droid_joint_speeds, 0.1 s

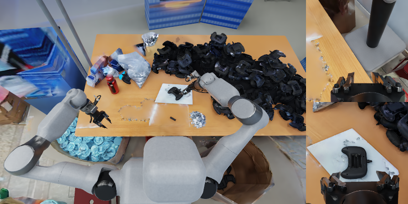R joints -112 -57 49 79 105 -26 -30, 627 -240 113, 31 30 -90, 69 -73 0, 87. L joints 105 17 -70 -100 -39 -13 87, 336 297 143, -24 -40 -88, -86 52 0, 40. Camera 3 25 1147, 45 -2 -89, -1 -100 2

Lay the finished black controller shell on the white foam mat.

[-0.02, -0.01, 0.00, -0.01, 0.00, 0.01, 0.00, 0.00, 0.00, 0.00, 0.00, 0.00, 0.00, 0.00, 0.00, 0.54]
